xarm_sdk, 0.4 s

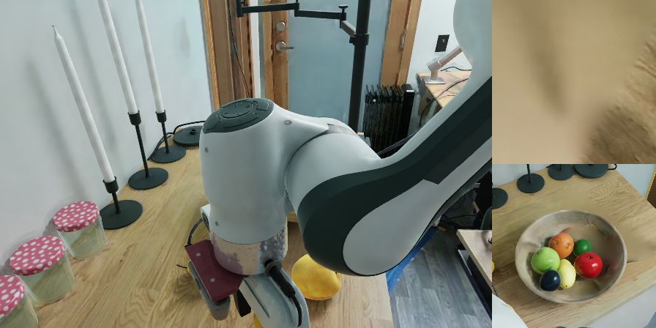R 583 128 51, -1 0 -100, 58 -82 0, 78. Camera 526 432 510, 15 -85 -51, -99 -14 -7
arm.set_servo_cartesian([583.4, 128.1, 51.3, -179.8, 0.3, 35.2])
arm.set_gripper_position(834)

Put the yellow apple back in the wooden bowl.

arm.set_servo_cartesian([577.8, 123.8, 81.8, -179.8, 0.3, 33.4])
arm.set_gripper_position(847)
